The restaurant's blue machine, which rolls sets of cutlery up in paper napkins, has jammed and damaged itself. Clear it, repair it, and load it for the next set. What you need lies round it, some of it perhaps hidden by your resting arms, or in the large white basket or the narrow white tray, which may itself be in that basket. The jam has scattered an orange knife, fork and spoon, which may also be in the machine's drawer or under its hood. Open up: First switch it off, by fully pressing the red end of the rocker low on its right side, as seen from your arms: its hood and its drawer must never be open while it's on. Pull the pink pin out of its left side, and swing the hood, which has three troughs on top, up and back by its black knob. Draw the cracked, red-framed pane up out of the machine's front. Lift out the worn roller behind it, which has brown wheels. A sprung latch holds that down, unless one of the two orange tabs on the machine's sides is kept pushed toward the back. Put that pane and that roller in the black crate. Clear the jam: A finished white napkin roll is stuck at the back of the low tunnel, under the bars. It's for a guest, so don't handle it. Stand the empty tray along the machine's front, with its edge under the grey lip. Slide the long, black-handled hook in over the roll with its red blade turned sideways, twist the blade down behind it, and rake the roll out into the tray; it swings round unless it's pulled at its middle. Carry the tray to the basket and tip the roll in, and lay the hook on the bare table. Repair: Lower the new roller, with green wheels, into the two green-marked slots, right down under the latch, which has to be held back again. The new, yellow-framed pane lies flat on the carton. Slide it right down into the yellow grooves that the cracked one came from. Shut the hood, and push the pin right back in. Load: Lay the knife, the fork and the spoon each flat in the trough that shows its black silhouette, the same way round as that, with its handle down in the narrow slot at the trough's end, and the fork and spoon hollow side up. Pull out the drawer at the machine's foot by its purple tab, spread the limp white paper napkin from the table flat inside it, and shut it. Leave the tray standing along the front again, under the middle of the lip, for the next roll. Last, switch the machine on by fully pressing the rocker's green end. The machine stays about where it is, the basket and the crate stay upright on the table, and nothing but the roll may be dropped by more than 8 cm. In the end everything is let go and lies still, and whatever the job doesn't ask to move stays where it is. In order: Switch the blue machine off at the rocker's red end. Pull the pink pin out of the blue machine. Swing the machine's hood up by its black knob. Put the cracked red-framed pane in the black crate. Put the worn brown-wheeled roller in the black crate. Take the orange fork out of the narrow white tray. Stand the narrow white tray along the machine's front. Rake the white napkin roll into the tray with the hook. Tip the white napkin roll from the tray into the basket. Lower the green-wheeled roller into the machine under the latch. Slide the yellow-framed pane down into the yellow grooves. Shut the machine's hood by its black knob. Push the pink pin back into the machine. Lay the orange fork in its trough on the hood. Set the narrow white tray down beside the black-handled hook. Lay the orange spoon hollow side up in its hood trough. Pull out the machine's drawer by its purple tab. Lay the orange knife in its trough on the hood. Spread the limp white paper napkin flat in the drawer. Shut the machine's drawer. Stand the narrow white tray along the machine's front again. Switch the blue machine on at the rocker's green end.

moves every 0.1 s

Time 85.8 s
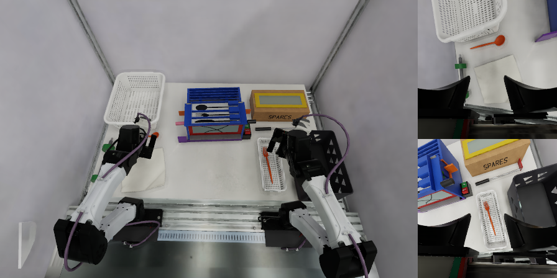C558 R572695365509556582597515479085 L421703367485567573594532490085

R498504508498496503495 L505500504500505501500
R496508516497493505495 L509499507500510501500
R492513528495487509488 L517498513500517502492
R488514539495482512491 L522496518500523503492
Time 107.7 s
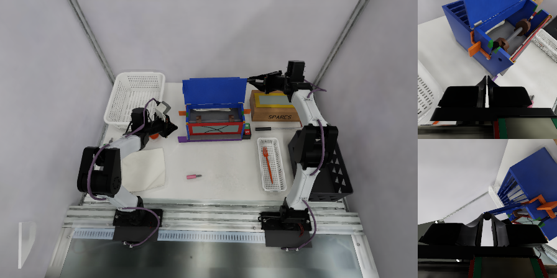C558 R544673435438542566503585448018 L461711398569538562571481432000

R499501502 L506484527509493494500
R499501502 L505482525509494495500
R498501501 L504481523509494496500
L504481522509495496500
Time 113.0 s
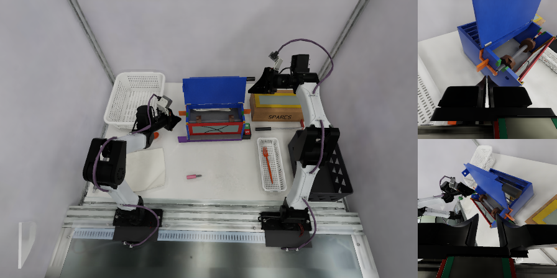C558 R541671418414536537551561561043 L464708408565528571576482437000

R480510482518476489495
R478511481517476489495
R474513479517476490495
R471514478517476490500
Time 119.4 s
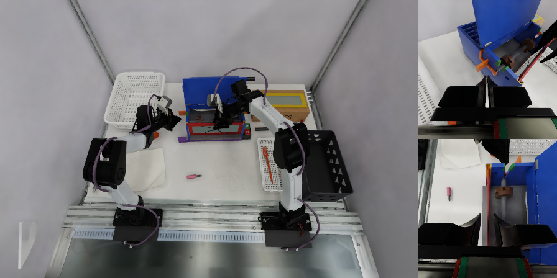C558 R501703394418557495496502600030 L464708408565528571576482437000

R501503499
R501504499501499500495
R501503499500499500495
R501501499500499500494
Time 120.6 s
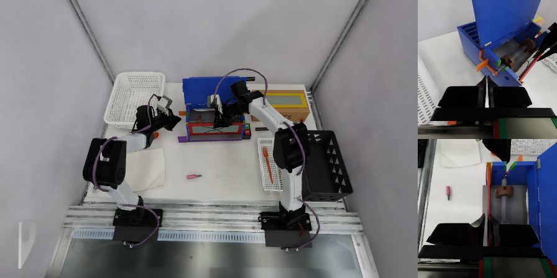C558 R502704394418557495495500600009 L464708408565528571576482437000

R500500500500500500495
R500500498499500501495
R500500497
R500500497
R500500497
R500500497498500501507
R500500497
R500500497
R500500497
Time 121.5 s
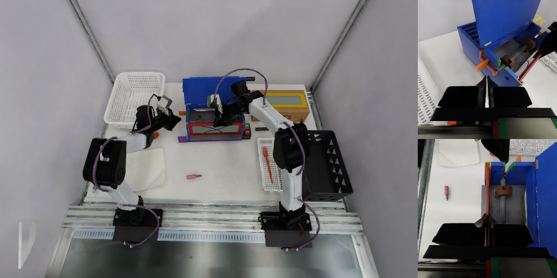C558 R502704394418557496495499600004 L464708408565528571576482437000

R500500497
R500500497
R500500497
R500500497
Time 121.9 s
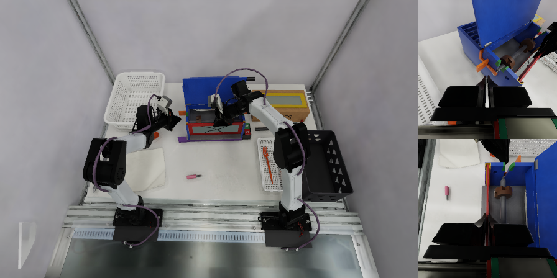C558 R502704394417556496495500600004 L464708408565528571576482437000

R500500497
R500500497
R500500497
R500500498
hold
R500498499
R499498499
R500495500
R500492500
R500489500
R500488500
R500485500
R500482500
R500480501
R500478500
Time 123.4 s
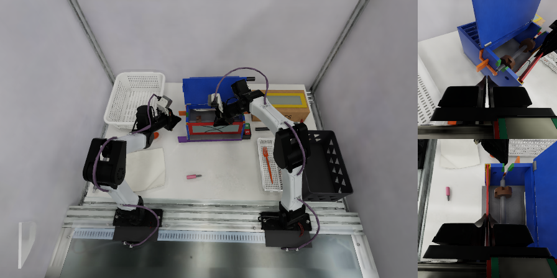C558 R502702394418557496495500600004 L464708408565528571576482437000

R500478501
R500500500
R500500500
hold
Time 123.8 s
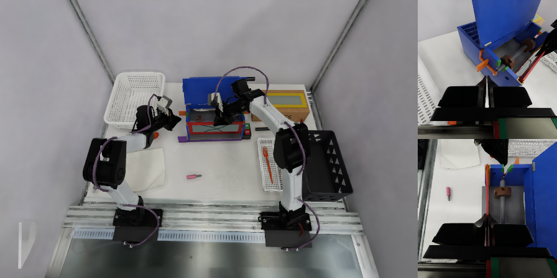C558 R502702394418557496495500600004 L464708408565528571576482437000

R500498500
R500497500
R500497500
R499495500
R499493501
R499490501
R499487502
R499484502
R499482502
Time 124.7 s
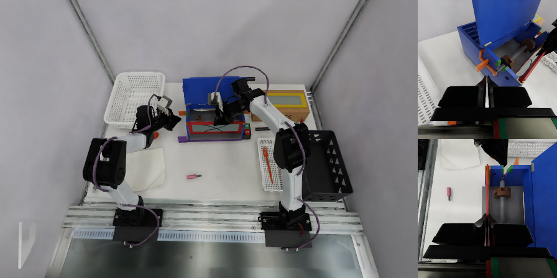C558 R502700394418557496495500600004 L464708408565528571576482437000

R498482502
R498484502
R498484502
R498484503
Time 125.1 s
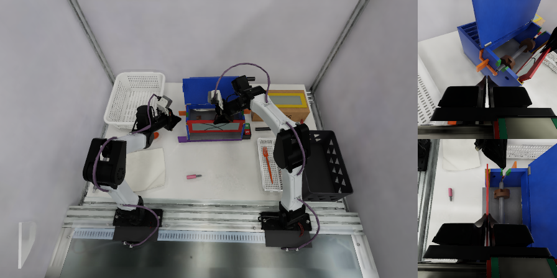C558 R502698394418557496495500600004 L464708408565528571576482437000

R498483503
R498482502
R497484502
R497486503
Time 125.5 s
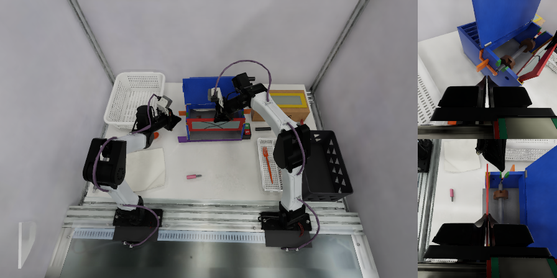C558 R502694394418557496495500600004 L464708408565528571576482437000

R497485503
R497487503
R497489503
R497490503
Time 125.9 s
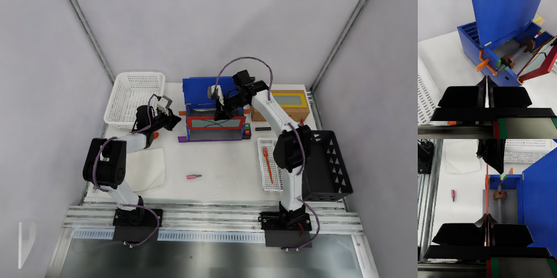C558 R502691394418557497496499600004 L464708408565528571576482437000

R496489503
R496488503
R496488503
R496489503
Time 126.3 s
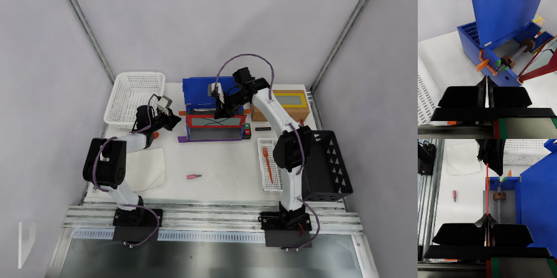C558 R502687394418557497496499600004 L464708408565528571576482437000

R496490503
R496492503
R496492504
R496491504
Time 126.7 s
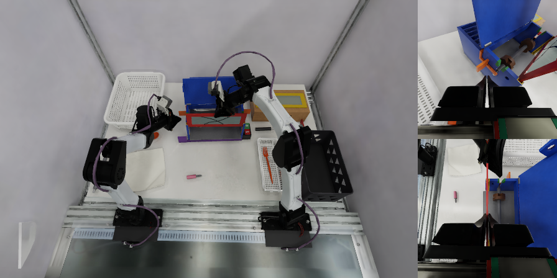C558 R502685394418558497496500600004 L464708408565528571576482437000

R496490504
R496489503
R496489503
R496489503
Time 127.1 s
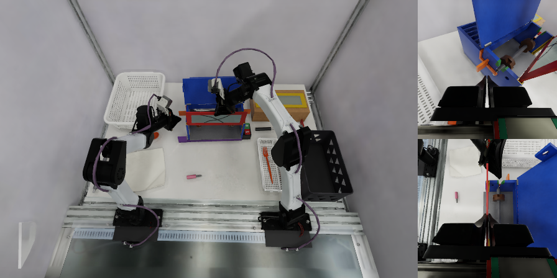C558 R502682394418558497496500600004 L464708408565528571576482437000

R496489504
R495492504
R495492504
R495492504
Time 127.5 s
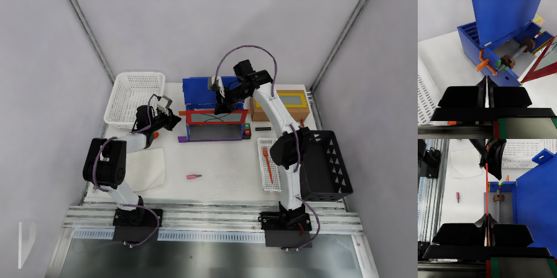C558 R502679394418558496496500600004 L464708408565528571576482437000

R495490505
R495490505
R495491505
R495492506
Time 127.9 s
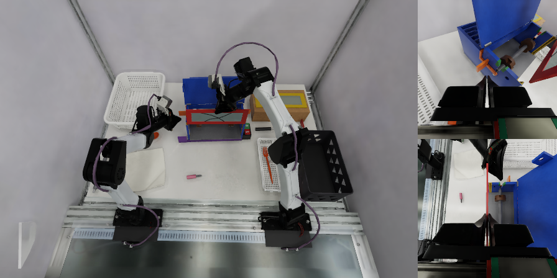C558 R503676392419558495496504600004 L464708408565528571576482437000

R494490509503499502500
R493492510504499502500
R493494510504499502500
R494498509503499502500
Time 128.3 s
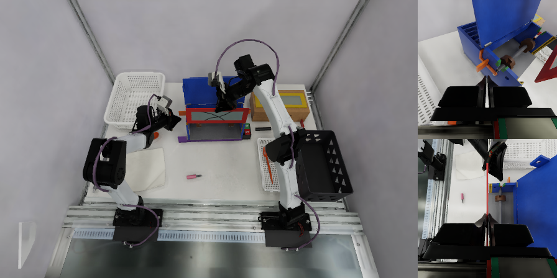C558 R503674392419559494496505600004 L464708408565528571576482437000

R493499510504499502500
R493500511505499503500
R493499512505499503500
R493499512506499503500
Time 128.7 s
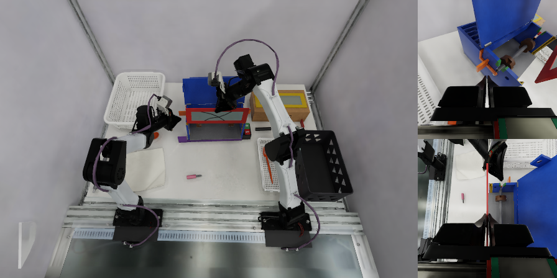C558 R503674393419558494496505600004 L464708408565528571576482437000

R494499510505499503500
R495499507504499502500
R497499503
hold
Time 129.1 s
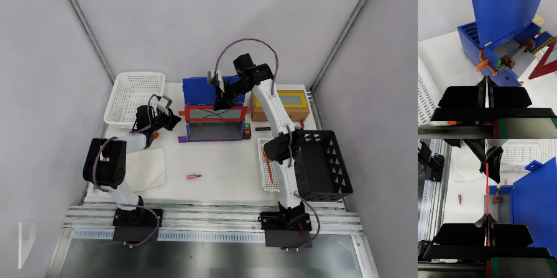C558 R502674395418557496496501600004 L464708408565528571576482437000

hold
hold
R500501498
R500501498
R501501499
R501501499
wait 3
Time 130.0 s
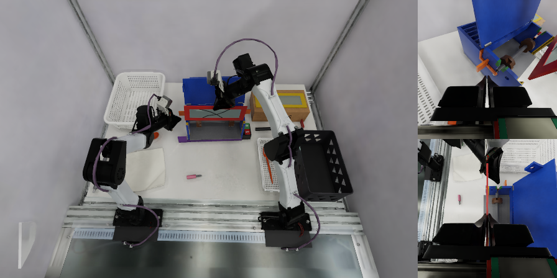C558 R501674395418557495495501600004 L464708408565528571576482437000

hold
hold
hold
R500497501
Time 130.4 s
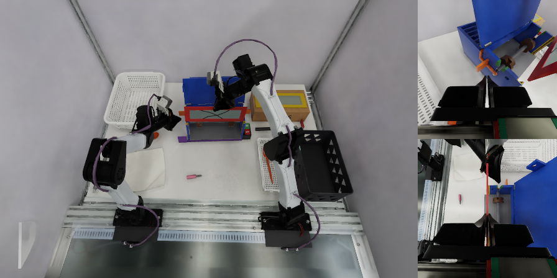C558 R501675395418557495495502600004 L464708408565528571576482437000

R500497501
R500498501
hold
hold
R501497494504501500490
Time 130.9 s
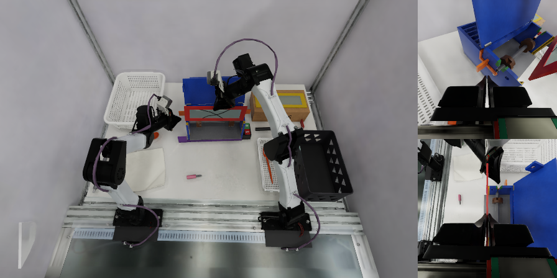C558 R501674395418557495495501600004 L464708408565528571576482437000

R501495488507501500497
R509486477513503499497
R516466472522506499497
R517463483522508500497
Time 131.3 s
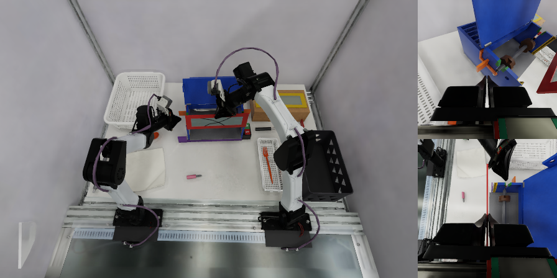C558 R504675385419559496494498600004 L464708408565528571576482437000

R524462495520512499497
R531471504515516497497
R539487505508519493497
R547490502505522492497
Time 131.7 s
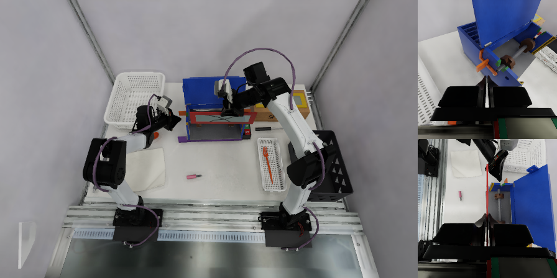C558 R508667382419558509500485599004 L464708408565528571576482437000

R553484502506524492497
R553482499507524492497
R554481496507523492497
R554485494505523492497
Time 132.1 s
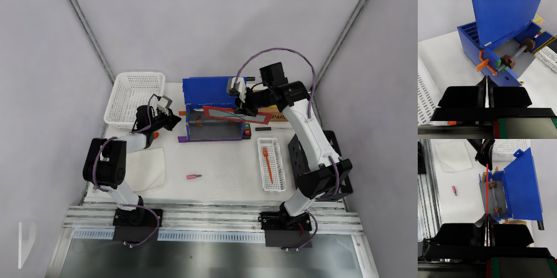C558 R522660381425561527517478596004 L464708408565528571576482437000

R554490494503523492497
R556494493503524491497
R557496492503525491497
R555496491503524491497
